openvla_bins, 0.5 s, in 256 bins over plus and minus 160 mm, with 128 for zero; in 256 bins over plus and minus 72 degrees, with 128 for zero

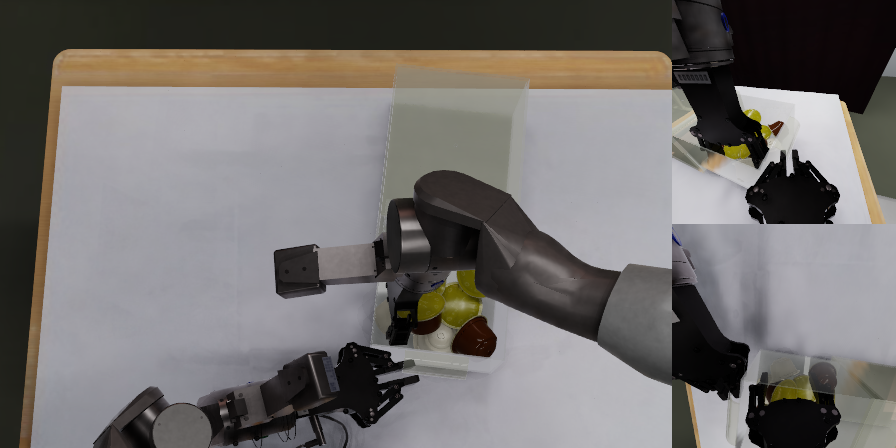R 64 87 1195, -10 32 94, -4 -95 31, 65. L 78 163 1163, 93 -17 33, 27 92 -27, 9. Camera 1235, 0 -29 -96

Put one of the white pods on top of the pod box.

127 132 139 128 128 128 232 128 128 128 128 128 128 0
